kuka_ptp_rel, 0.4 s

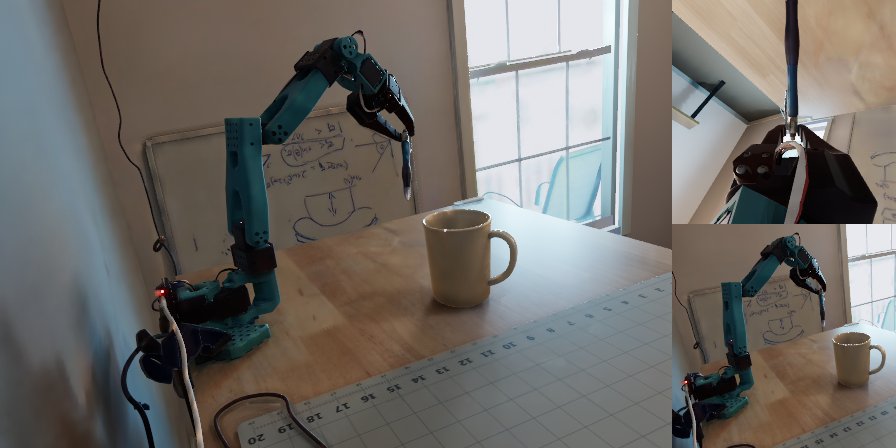R joints -11 9 -44 83 -51, 284 52 193, 65 13 -75, -60 70 -39, 11. Camera -61 -523 274, 34 89 -29, 91 -39 -14

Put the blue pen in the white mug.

PTP_REL {A1 6.72, A2 -6.22, A3 6.77, A4 -8.03, A5 -8.78}
GRIP(0.0)
